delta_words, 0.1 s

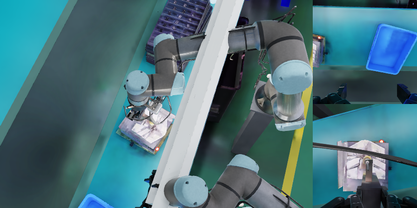R -66 1421 595, -1 100 8, -53 6 -85, 36. L -44 1241 232, -44 89 13, -30 -1 -95, 88. Camera 1660, 0 92 40, 100 0 0

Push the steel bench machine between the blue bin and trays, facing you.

R left 1 up 2 near 7 ccw 1 close 35
